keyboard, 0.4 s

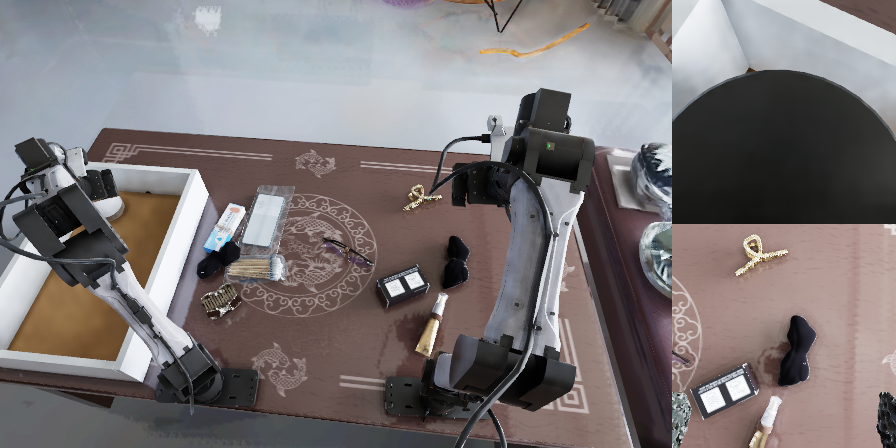R 255 545 427, 4 87 49, 100 0 -6, 94. L -605 766 609, -21 80 56, 94 0 35, 93. Camera 858, -1 83 55, 100 1 0

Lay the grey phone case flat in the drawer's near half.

L> d37 r45 s14 k4 e4 l1
